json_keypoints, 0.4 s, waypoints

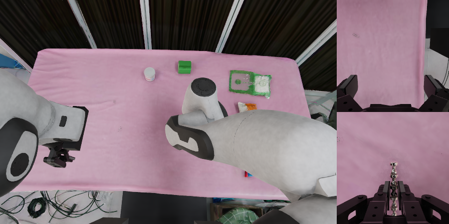R 490 -100 55, 0 1 -100, -57 82 0, 11. L 336 249 311, 1 0 -100, -100 1 -1, 85. Camera 221 -5 846, 38 -1 -93, 4 -100 2
{"right": {"points": [490.0, -100.8, 175.0, 499.1, -112.4, 54.9, 481.7, -87.4, 55.1]}, "left": {"points": [335.4, 248.7, 431.1, 283.5, 249.7, 310.9, 388.5, 248.1, 311.4]}}

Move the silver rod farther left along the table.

{"right": {"points": [493.6, -16.3, 161.9, 499.1, -23.9, 41.8, 487.7, -7.5, 41.9]}}
